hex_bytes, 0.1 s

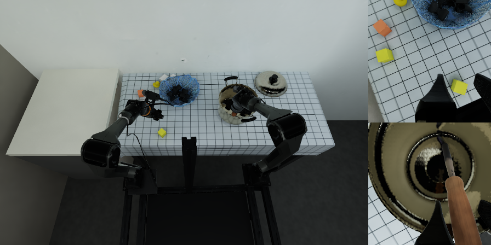R 257 883 522, 15 94 29, 88 1 -48, 55. L -169 855 493, 18 90 40, 91 0 -41, 50. Camera 1008, -2 89 46, 100 2 0

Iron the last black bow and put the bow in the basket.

80F7FF7288008008007168008008008008008007E6
